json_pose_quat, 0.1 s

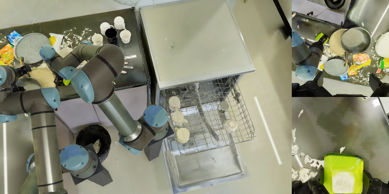R 506 115 6, 0 0 -100, -75 66 0, 71. L 379 266 428, 48 0 -88, 0 100 0, 88. Camera -331 16 1489, 32 -17 -93, -47 -89 0
{"right": {"position": [0.506, 0.115, 0.006], "rotation": [0.001, 0.415, -0.910, 0.001], "gripper": 0.071}, "left": {"position": [0.379, 0.266, 0.428], "rotation": [0.248, 0.001, 0.969, 0.000], "gripper": 0.088}}

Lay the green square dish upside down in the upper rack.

{"right": {"position": [0.489, 0.113, 0.047], "gripper": 0.031}}
